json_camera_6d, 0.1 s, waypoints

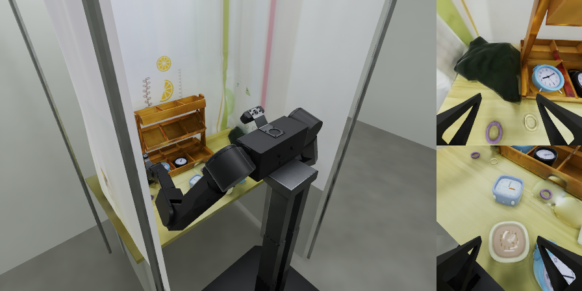R 38 184 1446, -68 50 53, 22 -55 81, 99. L -387 152 1433, -50 16 85, 77 -35 52, 97. Base. Camera 1045, 0 -83 -56
{"right": {"position": [0.038, 0.184, 1.446], "rotation": [-0.698, -0.667, -0.261, 0.223, -0.548, 0.806], "gripper": 0.099}, "left": {"position": [-0.387, 0.152, 1.433], "rotation": [-0.384, -0.922, -0.055, 0.775, -0.354, 0.523], "gripper": 0.097}, "base": [0.000, 0.000, 0.000]}

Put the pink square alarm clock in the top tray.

{"right": {"position": [0.040, 0.191, 1.447], "rotation": [-0.698, -0.667, -0.261, 0.223, -0.548, 0.806], "gripper": 0.100}, "left": {"position": [-0.386, 0.152, 1.434], "rotation": [-0.387, -0.921, -0.045, 0.776, -0.352, 0.523], "gripper": 0.098}, "base": [0.000, -0.001, 0.000]}
